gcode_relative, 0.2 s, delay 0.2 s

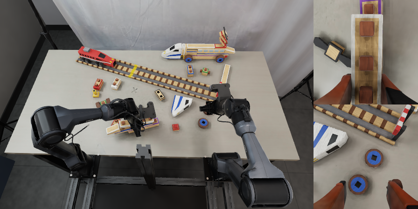R 226 -276 171, 49 5 -87, 11 -99 0, 51. L 186 67 94, 24 -2 -97, -94 -25 -23, 31. Camera -192 -49 903, 50 3 -86, 3 -100 -2

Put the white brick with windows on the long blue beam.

T1 G91 G1 X0.0 Y0.0 Z0.0 A0.0 B0.0 C0.0 S51.3
T2 G91 G1 X1.3 Y2.0 Z-3.9 A-3.7 B1.2 C-0.7 S17.8
